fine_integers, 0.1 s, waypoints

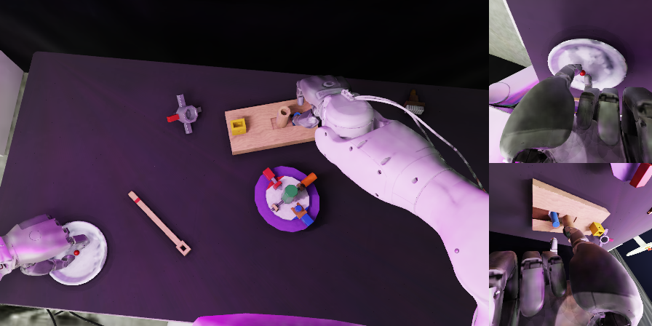R 599 -32 89, 2 18 -98, -99 11 0, 24, tips -46 -78 198, -42 -110 198, -24 -78 97, -4 -79 90, 16 -86 80. L 246 422 10, -8 -16 -98, 88 -47 0, 15, tips -41 88 191, -41 111 192, -24 82 99, -5 83 92, 16 87 82. Camera 238 50 953, 26 3 -97, 11 -99 0
59863,-3161,8923,-20038,22335,1788,2432,-4618,-7839,19797,-4242,-11034,19772,-2446,-7805,9671,-355,-7926,9026,1565,-8596,8001,24585,42153,988,26021,15696,-2277,1466,-4075,8790,19145,-4061,11090,19194,-2435,8163,9902,-463,8275,9233,1573,8718,8177

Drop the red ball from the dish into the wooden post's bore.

59944,-3150,9013,-19884,22458,1688,2681,-4570,-7930,19764,-4211,-10944,19741,-2446,-7805,9671,-355,-7926,9026,1565,-8596,8001,24572,42171,975,26022,15738,-2296,958,-4075,8790,19145,-4024,10970,19142,-2438,8169,9895,-466,8280,9226,1573,8719,8177
